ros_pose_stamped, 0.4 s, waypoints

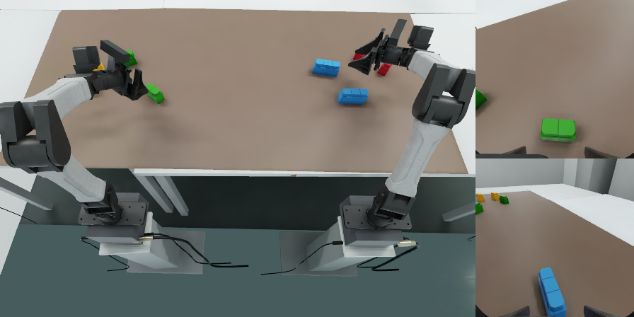R 549 -394 107, 48 85 -22, 87 -48 4, 66. L 411 367 105, 68 -47 -57, -58 -81 -1, 73. Camera -222 18 860, 44 1 -90, 1 -100 0
right_pose: {position: {x: 0.5493, y: -0.3939, z: 0.1068}, orientation: {x: -0.666, y: -0.407, z: -0.546, w: 0.305}}
right_gripper: {position: 0.0665}
left_pose: {position: {x: 0.4106, y: 0.3672, z: 0.1054}, orientation: {x: 0.842, y: -0.273, z: 0.445, w: 0.136}}
left_gripper: {position: 0.0729}

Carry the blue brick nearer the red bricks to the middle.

right_pose: {position: {x: 0.5552, y: -0.3901, z: 0.0779}, orientation: {x: -0.655, y: -0.410, z: -0.530, w: 0.349}}
right_gripper: {position: 0.0666}
left_pose: {position: {x: 0.4098, y: 0.3643, z: 0.0776}, orientation: {x: 0.840, y: -0.289, z: 0.432, w: 0.155}}
